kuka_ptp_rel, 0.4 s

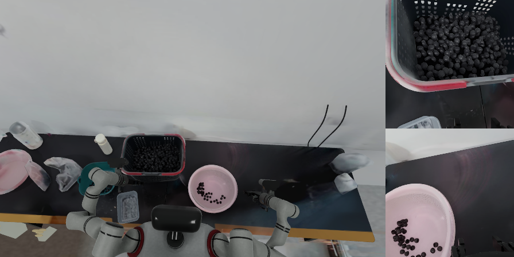R joints -4 94 -58 -97 -113 -91 161, 314 -381 151, 49 30 -82, 11 -95 -28, 50. L joints -19 -87 74 113 112 108 -206, 312 250 202, 24 -29 -93, -9 -96 28, 51. Camera -106 -46 1434, 54 0 -84, 4 -100 2

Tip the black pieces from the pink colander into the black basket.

R: PTP_REL {A1 3.01, A2 -1.99, A3 -1.18, A4 0.09, A5 -0.88, A6 -3.33, A7 6.10}
R: GRIP(50.1)
L: PTP_REL {A1 -6.04, A2 -1.42, A3 3.94, A4 -4.22, A5 1.18, A6 1.16, A7 -5.53}
L: GRIP(50.3)
